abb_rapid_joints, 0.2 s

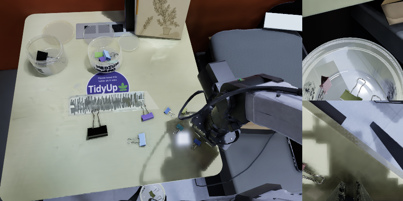R joints 9 83 36 -45 0 62, 191 -201 15, -2 -1 -100, -80 -60 2, 13. L joints -108 144 27 54 -66 -60, 70 -45 -87, 80 -46 -38, -50 -87 -1, 71. Camera 66 5 566, 41 -13 -90, -15 -99 7
T_ROB_R: MoveAbsJ [8.9,82.6,36.4,-44.9,0.2,61.9], vmax, fine, tool0;
T_ROB_R: g_MoveTo 13.3;
T_ROB_L: MoveAbsJ [-108.3,144.1,26.9,54.5,-65.7,-59.9], vmax, fine, tool0;
T_ROB_L: g_MoveTo 70.7;

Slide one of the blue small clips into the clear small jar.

T_ROB_R: MoveAbsJ [13.1,79.7,33.1,-43.0,-0.4,64.9], vmax, fine, tool0;
T_ROB_R: g_MoveTo 12.6;
T_ROB_L: g_MoveTo 64.7;
